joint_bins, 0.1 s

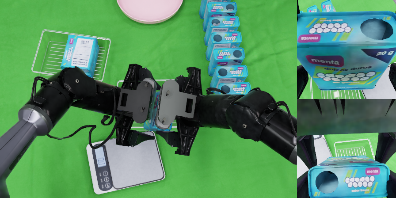R joints 40 84 -62 19 34 -54, 278 -25 244, 34 56 -76, 94 -23 26, 81. L joints -27 100 -71 -49 51 108, 293 -5 205, 3 -70 -72, -93 24 -27, 98. Camera 12 29 948, 38 -3 -92, -8 -100 0

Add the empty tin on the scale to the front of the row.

127 127 130 127 129 134 190 133 125 126 133 133 122 254
